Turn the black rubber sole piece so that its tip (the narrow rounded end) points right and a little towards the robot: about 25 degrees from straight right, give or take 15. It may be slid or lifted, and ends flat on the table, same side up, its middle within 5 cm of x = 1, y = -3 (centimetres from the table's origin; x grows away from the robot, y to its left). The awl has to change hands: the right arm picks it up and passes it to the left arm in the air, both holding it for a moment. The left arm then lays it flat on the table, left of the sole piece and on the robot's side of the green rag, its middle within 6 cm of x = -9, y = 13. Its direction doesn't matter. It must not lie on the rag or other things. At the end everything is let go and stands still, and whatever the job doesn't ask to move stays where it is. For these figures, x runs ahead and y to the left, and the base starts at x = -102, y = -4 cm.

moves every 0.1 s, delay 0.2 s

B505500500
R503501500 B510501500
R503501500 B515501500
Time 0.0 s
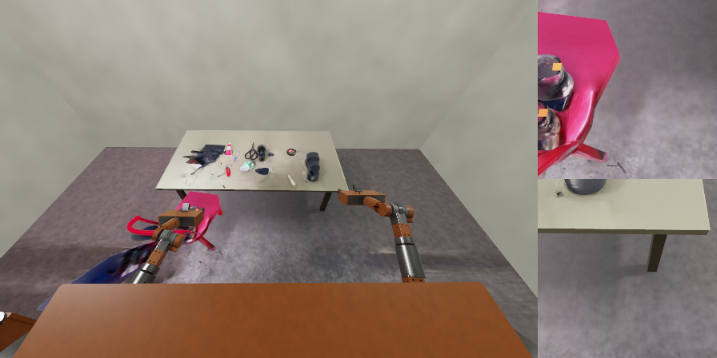C549 R602685388502565576600499498088e605650254 L406699373500567574600502498089e399653240 E500548

R502501500 B518501500
B519502500
B519502500
B519502500
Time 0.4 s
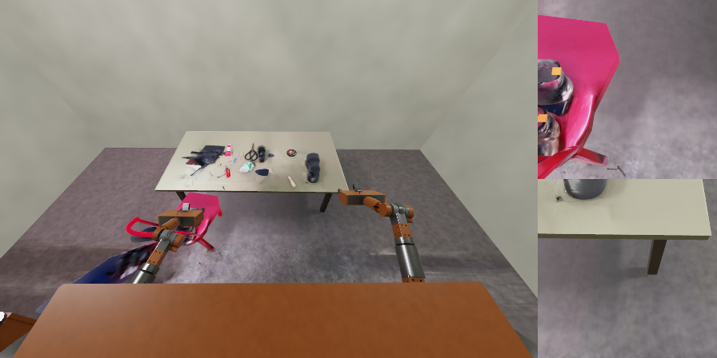C549 R602685388502565576600499498088e605650254 L406699373500567574600502498089e399653240 E500548

B519502500
B519502500
B519503500
B518503500
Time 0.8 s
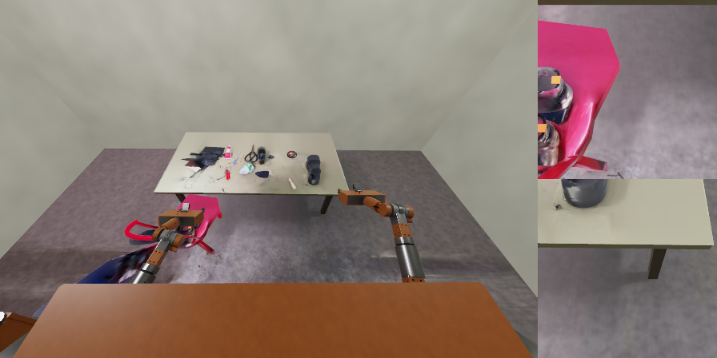C549 R602685388502565576600499498088e605650254 L406699373500567574600502498089e399653240 E500548

B518503500
B518502500
B519502500
B519502500
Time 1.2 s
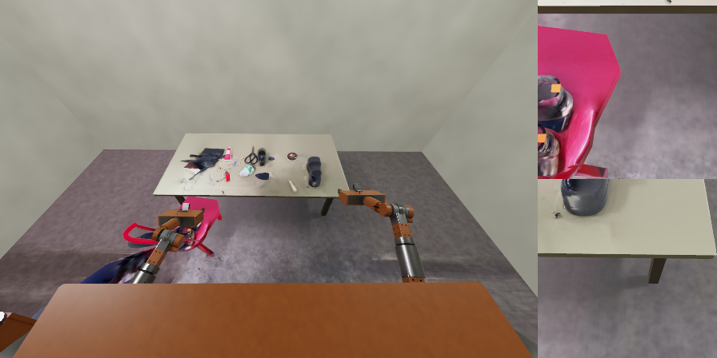C549 R602685388502565576600499498088e605650254 L406699373500567574600502498089e399653240 E500548

B519502500
B519503500
B519503500
B519503500
